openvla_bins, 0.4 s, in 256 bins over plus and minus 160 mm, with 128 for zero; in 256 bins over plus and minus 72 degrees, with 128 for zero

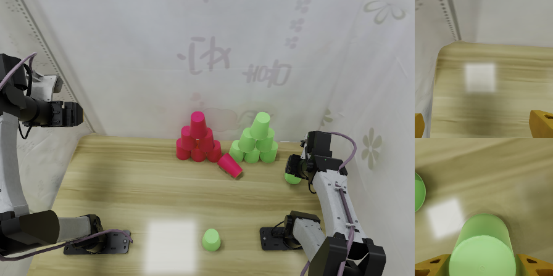R 315 104 855, 11 12 99, 95 26 -14, 44. L -396 -58 685, 1 4 100, 100 -3 -1, 74. Camera 860, 0 -54 -84

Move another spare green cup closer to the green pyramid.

128 128 128 128 128 129 114 128 128 128 127 128 128 204
